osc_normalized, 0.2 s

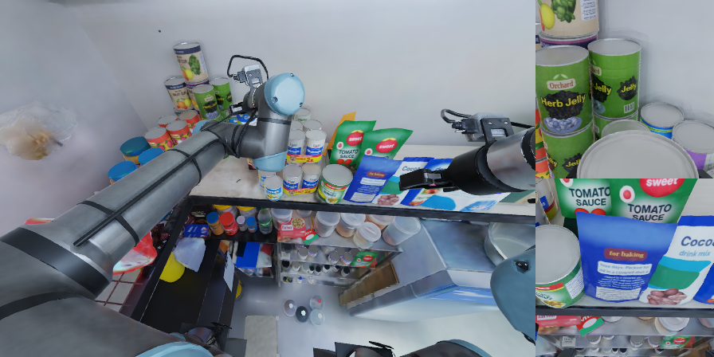R 367 -317 260, 48 -2 -88, 0 -100 2, 88. L 652 148 317, 76 46 -45, 52 -86 -1, 73. Camera 76 1 596, 67 10 -74, 9 -99 -5

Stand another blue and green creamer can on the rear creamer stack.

[0.000, 0.000, 0.000, 0.000, 0.000, 0.000, -1.00, 0.308, 0.053, 0.036, 0.000, -0.001, 0.093, 0.24]
